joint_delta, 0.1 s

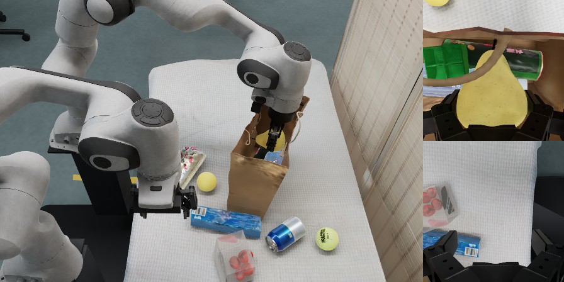R joints -1 -40 1 -154 0 114 45, 329 -247 289, -2 -1 -100, -100 -1 2, 85. L joints -10 24 -6 -100 3 121 137, 617 83 182, -6 2 -100, 33 94 0, 69. Camera 444 -735 1108, -1 66 -75, 100 2 0

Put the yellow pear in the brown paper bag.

R500500500500500500500501 L499504500493501511499476
